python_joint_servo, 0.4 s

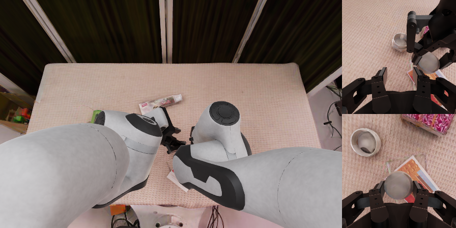R joints -6 7 26 -151 6 157 45, 393 -84 70, -5 9 -99, -96 -26 2, 48. L joints -31 14 5 -141 -95 148 81, 440 -22 84, 15 -64 -75, -91 -38 15, 45. Camera 212 0 838, 39 1 -92, 4 -100 0
right.servo_j([-0.102, 0.130, 0.462, -2.634, 0.104, 2.734, 0.784])
right.gripper.move(0.048)
left.servo_j([-0.534, 0.240, 0.086, -2.455, -1.666, 2.579, 1.418])
left.gripper.move(0.045)

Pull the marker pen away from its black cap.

right.servo_j([0.005, 0.098, 0.463, -2.732, -0.106, 2.820, 1.079])
right.gripper.move(0.008)
left.servo_j([-0.606, 0.050, 0.102, -2.672, -1.059, 2.868, 0.571])
